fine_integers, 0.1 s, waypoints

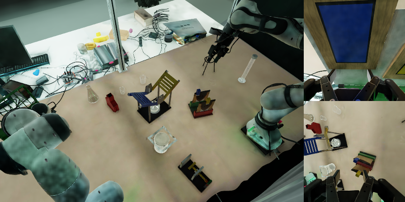R 406 -372 377, -1 42 -91, -5 -91 -42, 61. L 682 671 106, 47 22 -85, -44 90 -1, 81. Camera -189 381 1154, 52 -29 -80, -49 -87 0
40554,-37219,37678,-27074,701,233,6146,68179,67095,10595,-5853,25363,1511,8051

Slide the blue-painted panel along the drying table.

40531,-37247,37644,-26961,640,272,6169,66362,66742,10400,-5923,25545,1648,7977
